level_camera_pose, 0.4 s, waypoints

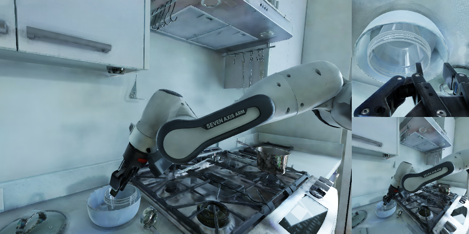R -171 282 525, -46 88 13, -30 -2 -95, 34. Camera 401, 0 10 100, 100 -3 0
R457570381454588513470498405034

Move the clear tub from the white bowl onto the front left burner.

R452582384458589516466501406034
